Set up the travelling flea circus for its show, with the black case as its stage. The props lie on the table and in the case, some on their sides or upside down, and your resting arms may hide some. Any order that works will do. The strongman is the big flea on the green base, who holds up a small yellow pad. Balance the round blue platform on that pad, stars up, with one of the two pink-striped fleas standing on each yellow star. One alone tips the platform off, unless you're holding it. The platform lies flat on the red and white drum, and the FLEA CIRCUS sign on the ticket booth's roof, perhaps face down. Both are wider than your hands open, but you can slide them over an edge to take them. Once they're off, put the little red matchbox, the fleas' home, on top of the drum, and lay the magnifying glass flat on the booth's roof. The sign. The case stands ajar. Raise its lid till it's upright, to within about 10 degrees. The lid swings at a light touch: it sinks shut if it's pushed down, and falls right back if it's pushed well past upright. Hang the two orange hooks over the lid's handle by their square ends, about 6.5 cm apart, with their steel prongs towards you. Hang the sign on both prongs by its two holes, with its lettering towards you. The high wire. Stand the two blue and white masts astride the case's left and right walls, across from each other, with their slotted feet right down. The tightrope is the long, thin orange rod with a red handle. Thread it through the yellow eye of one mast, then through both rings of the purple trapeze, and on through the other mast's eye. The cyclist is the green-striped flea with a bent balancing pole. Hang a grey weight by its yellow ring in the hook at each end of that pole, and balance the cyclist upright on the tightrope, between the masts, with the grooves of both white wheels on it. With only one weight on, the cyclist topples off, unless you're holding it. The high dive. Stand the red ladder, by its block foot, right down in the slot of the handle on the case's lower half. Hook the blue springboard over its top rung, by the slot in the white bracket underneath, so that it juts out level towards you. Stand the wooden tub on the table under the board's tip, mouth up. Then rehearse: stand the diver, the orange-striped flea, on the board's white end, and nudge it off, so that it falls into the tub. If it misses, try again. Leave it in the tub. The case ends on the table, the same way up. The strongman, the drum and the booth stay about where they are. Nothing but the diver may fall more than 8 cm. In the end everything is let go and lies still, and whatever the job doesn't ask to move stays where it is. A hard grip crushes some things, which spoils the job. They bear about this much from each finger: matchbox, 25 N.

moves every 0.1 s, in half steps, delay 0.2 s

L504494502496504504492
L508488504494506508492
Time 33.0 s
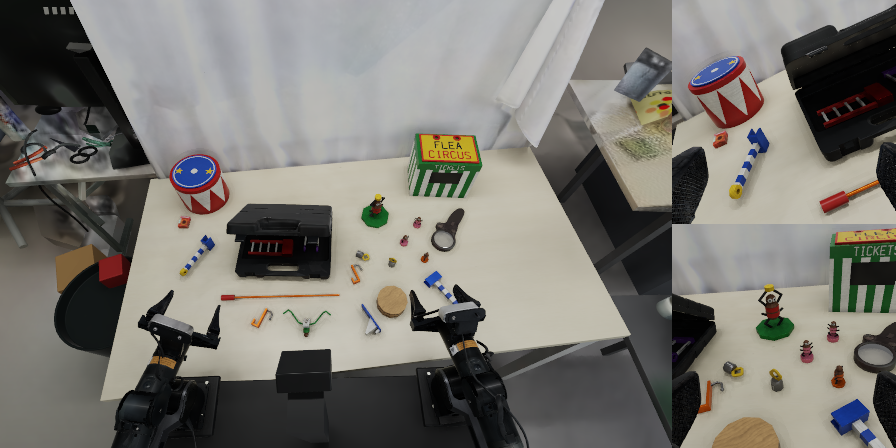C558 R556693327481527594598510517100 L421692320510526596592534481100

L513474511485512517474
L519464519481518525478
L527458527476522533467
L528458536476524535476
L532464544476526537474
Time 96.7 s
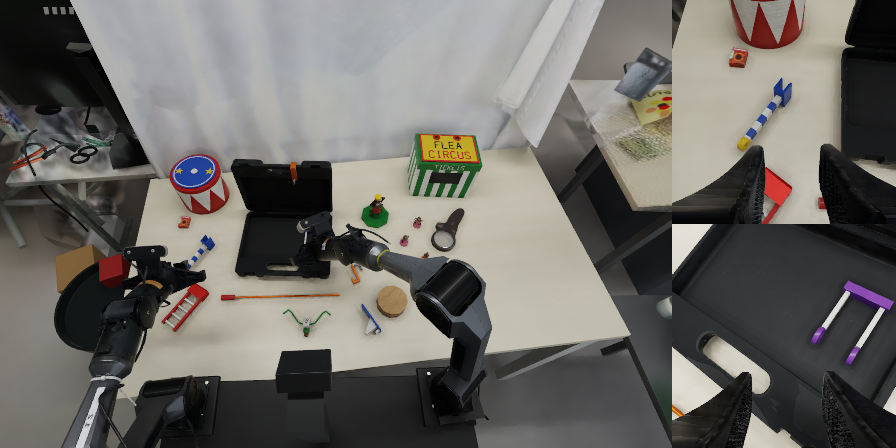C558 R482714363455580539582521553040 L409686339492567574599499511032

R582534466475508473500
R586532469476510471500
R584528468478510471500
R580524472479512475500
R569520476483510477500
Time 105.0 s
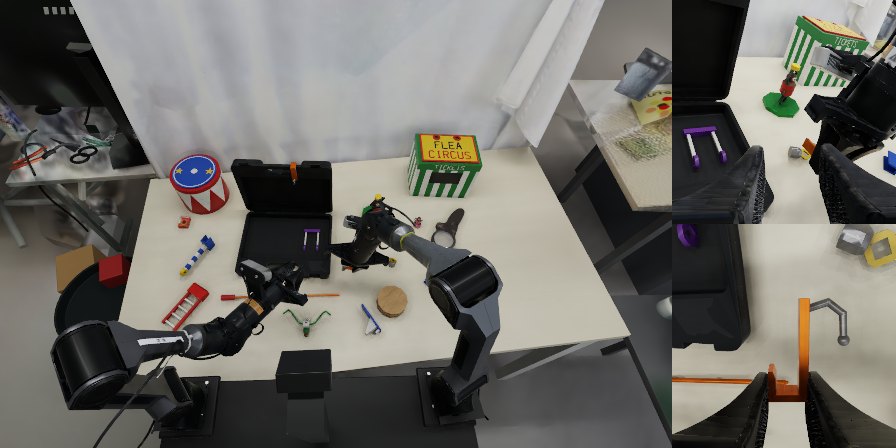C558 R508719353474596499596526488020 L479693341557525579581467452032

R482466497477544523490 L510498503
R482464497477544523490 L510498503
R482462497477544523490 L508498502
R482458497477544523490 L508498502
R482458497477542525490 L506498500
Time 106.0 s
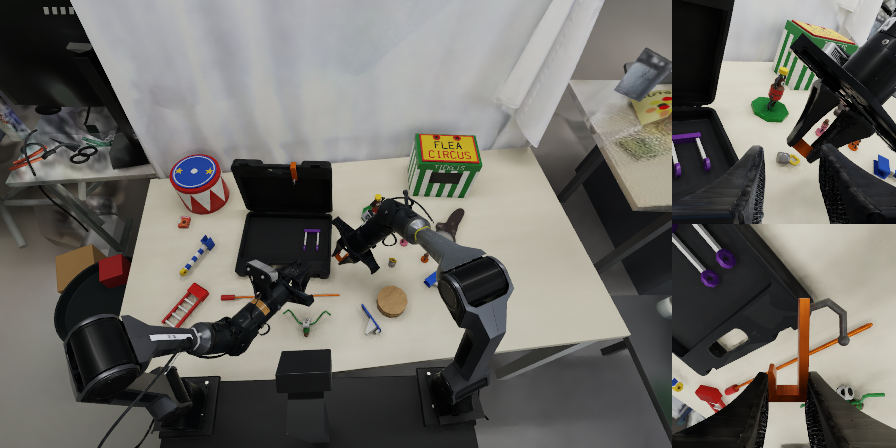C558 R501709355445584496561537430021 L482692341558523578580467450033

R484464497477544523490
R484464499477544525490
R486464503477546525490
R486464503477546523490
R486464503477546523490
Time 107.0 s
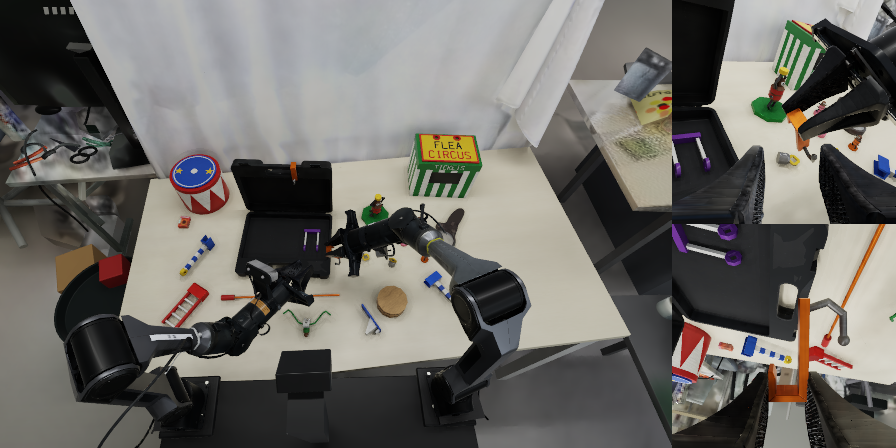C558 R494698355425566511501517402021 L482692341558523578580467450033

R484466499479542523490
R484466499479542523490
R486468499479538521490
R488470499479536521490
R490472499481532519490
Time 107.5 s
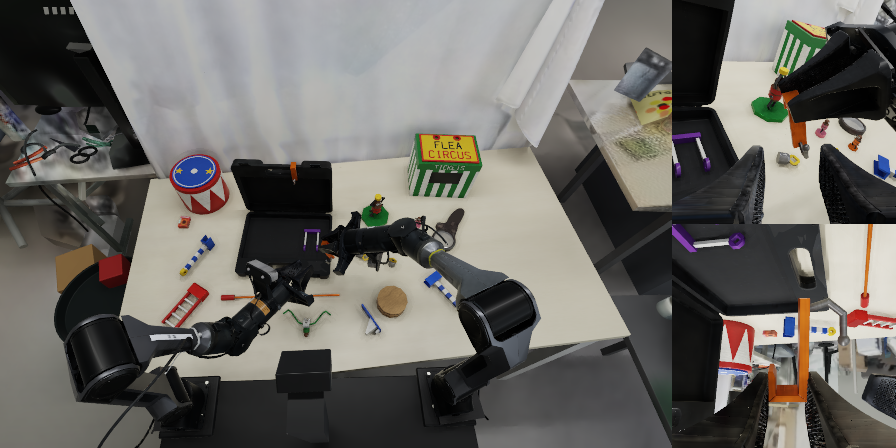C558 R491693356422558525471502404021 L482692341558523578580467450033

R490474497483530517490
R492480496489522513490
R494480496489520513490
R494480498487522513490
R492478498485524513490
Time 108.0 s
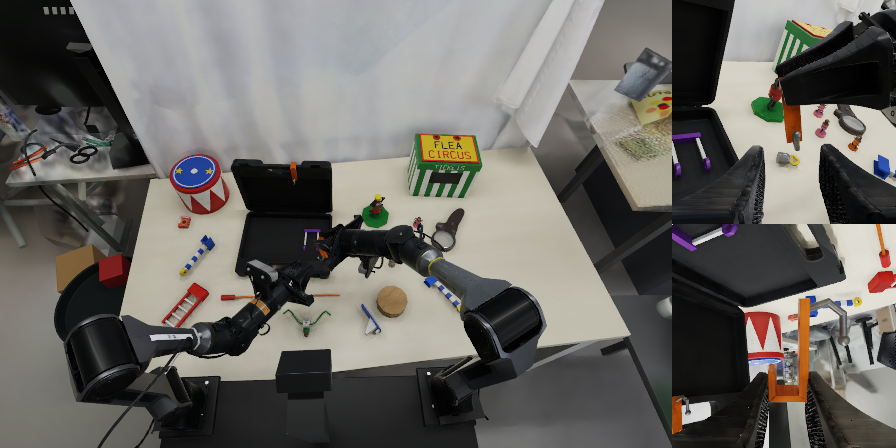C558 R489689357423553535453489412021 L482692341558523578580467450033

R492478496485524513490
R496482496489518511490
R498484496493512510490
R500488494496506508490
R500490492498504506490
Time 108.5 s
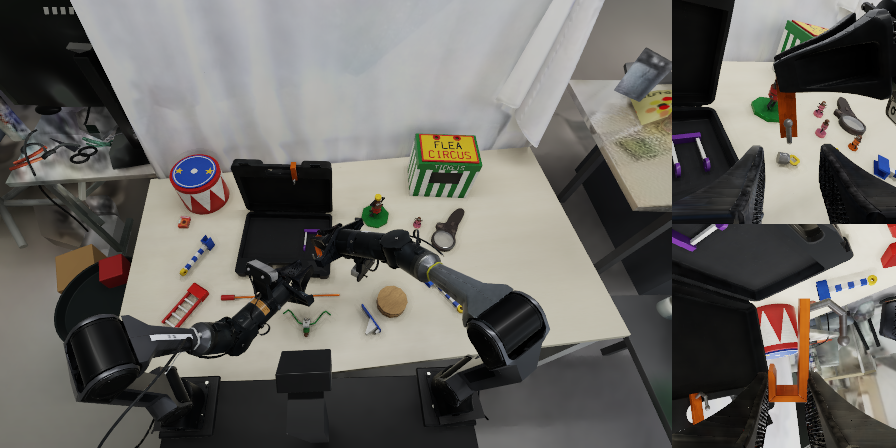C558 R487687357425551542443481420021 L482692341558523578580467450033

R500492492
R500492492
R500492496
R500494498
hold
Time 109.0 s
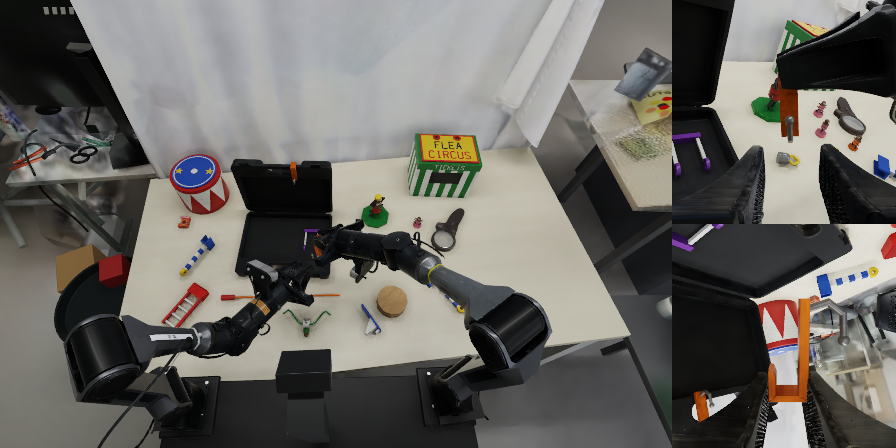C558 R487686357425550543441478422021 L482692341558523578580467450033

hold
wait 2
L504502506
L509504513498498498500
L519508525
L524510531
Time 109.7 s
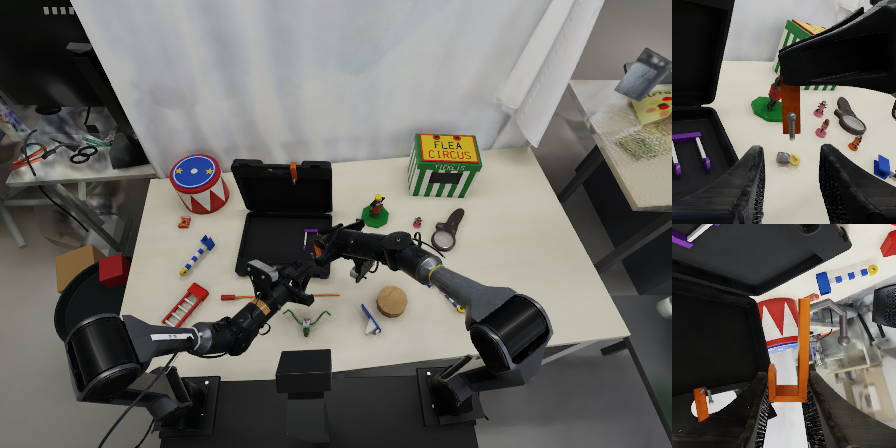C558 R487686357425550543441478422021 L482693342558523578580466450033

L519508525500500496500
L515506525
L513504523
L513502521
L509500515
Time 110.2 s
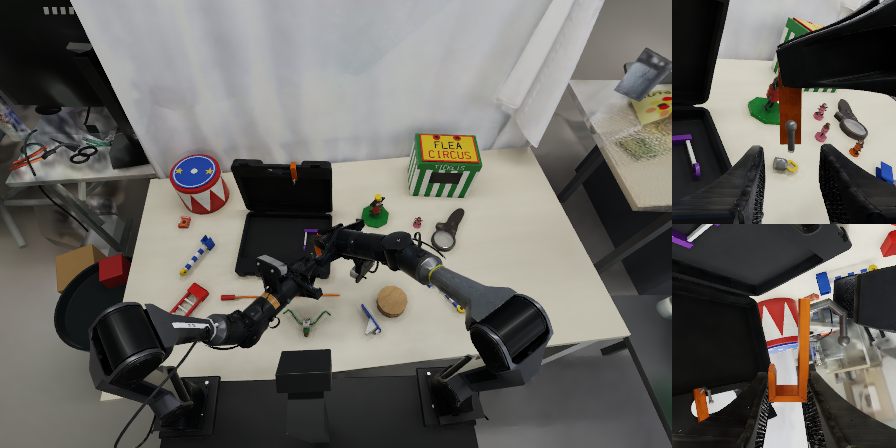C558 R487686357425550543441478422021 L487695346558523578580464451033

L507500514
L507502514
L507502516
L505502514
L503500512
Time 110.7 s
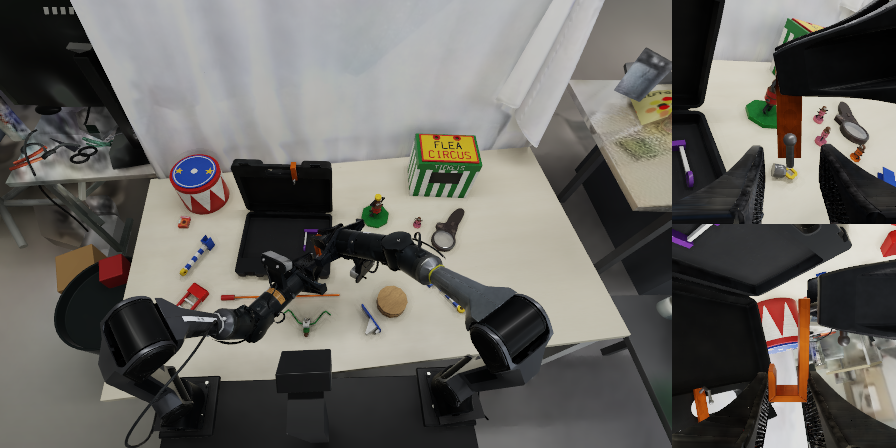C558 R487686357425550543441478422021 L489696349558522578579464451033

L503502510
L502502508
L500502506
L498500504
hold
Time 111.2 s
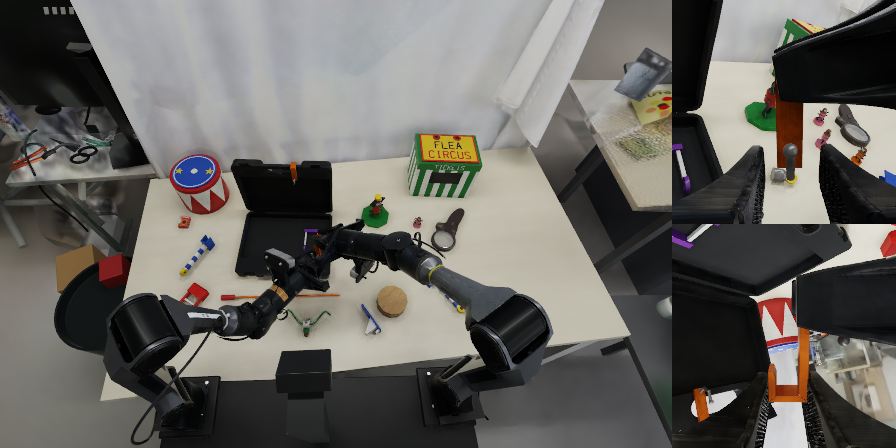C558 R487686357425550543441478422021 L490696351558522578579464451033

L498500504500500502474
L498500502500500502474
L500500500500500502488
L500502500498500500495
L500500500498500500495
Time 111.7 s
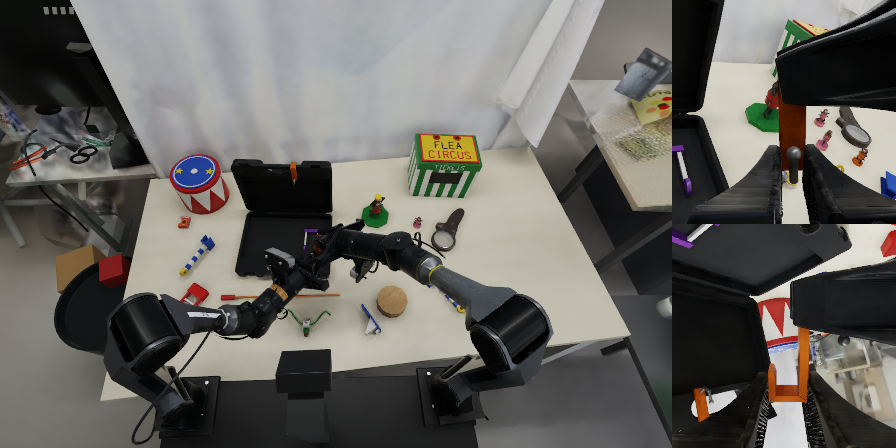C558 R487686357425550543441478422021 L490696351558522578579464451013

L500500500498500500495
hold
hold
hold
hold
R498500498500498500514
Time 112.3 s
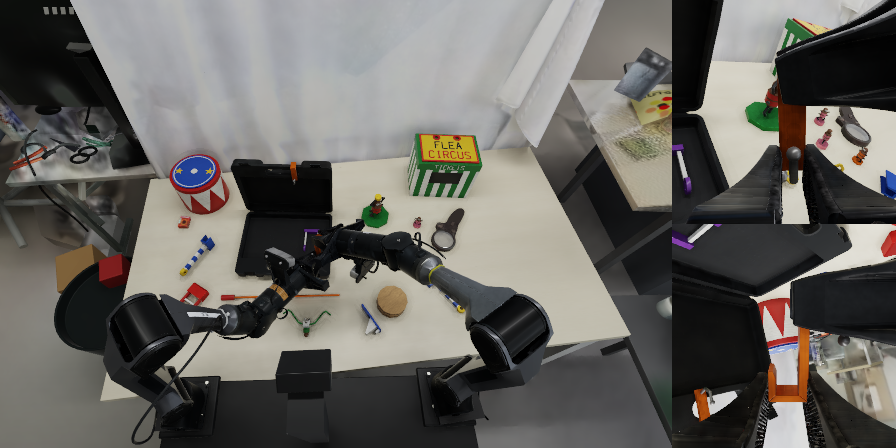C558 R487686357425550543441478422021 L490696351558522578579464451013

hold
R498500498500498500496
R498500498500498500491 L498496500
L498494502
L500496500
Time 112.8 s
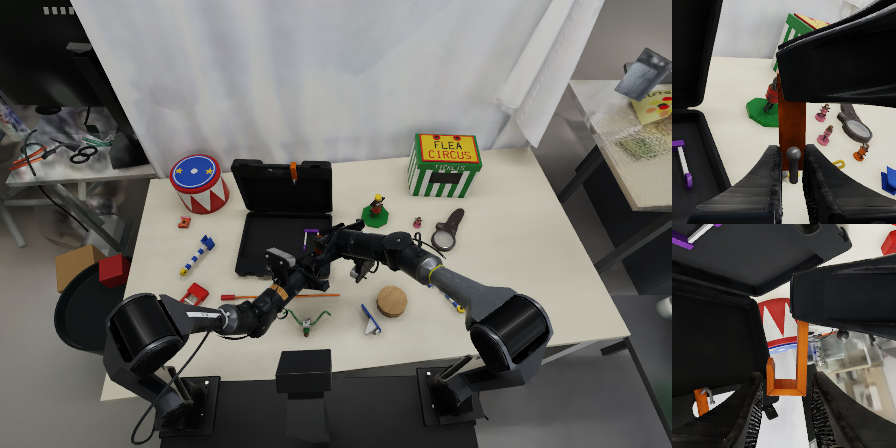C558 R487686357425550543441478422025 L490697351558524578580464451013

L500496500
L500496500
R500500500500500500510 L500496500
R500500500500500500510
R500500502500500500506
hold
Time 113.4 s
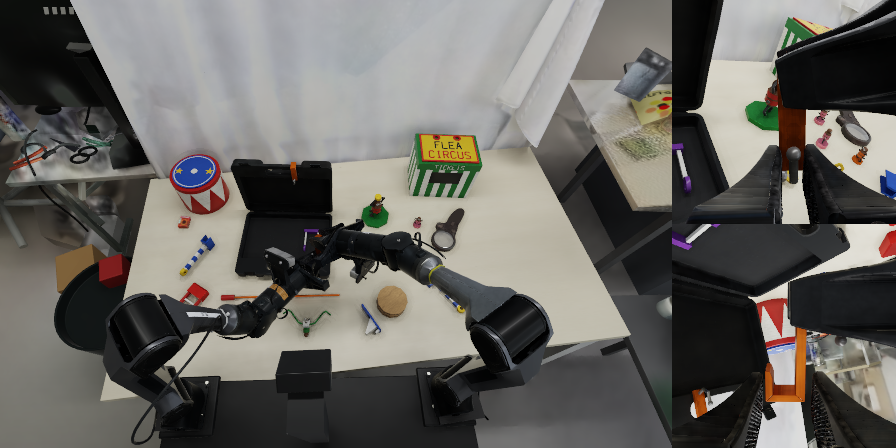C558 R487686356424550542442478422030 L490696351558522578579464451014

L500504498
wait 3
R502500502
R504498502
R510496499
R514492495
R527482487
R537478480
R552476471500502498500
